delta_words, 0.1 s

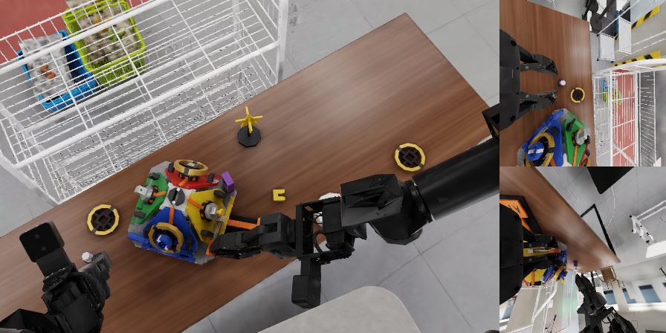R -62 966 199, -84 55 -6, -55 -82 15, 10. L -303 950 169, -24 87 44, 88 0 48, 38. Camera 1089, 0 93 36, 100 0 0

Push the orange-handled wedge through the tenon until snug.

R right 2 down 1 away 10 tipaway 0 close 10 L right 0 tipaway 0 open 1
